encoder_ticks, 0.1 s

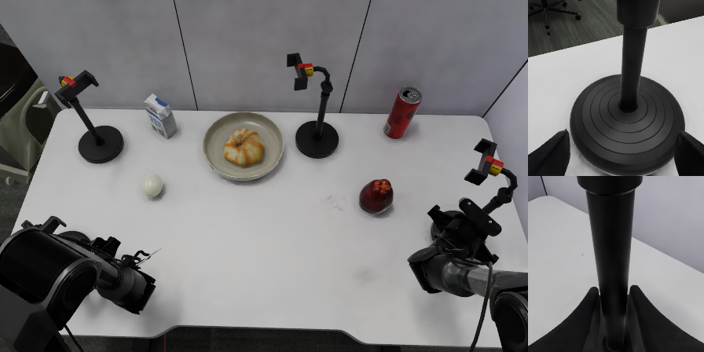R joints 9 98 -26 69 -55 -23, 330 -419 113, 61 -67 -42, -74 -67 -2, 16. L joints -25 107 -18 -93 -62 4, 232 405 55, 36 79 -49, 91 -41 1, 68. Camera -9 -4 846, 51 2 -86, 4 -100 -1
2153,3166,1747,2837,1425,1784,16,1759,3260,1844,990,1340,2095,68

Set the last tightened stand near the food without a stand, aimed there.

2151,3207,1760,2804,1407,1835,0,1759,3260,1844,990,1340,2095,68
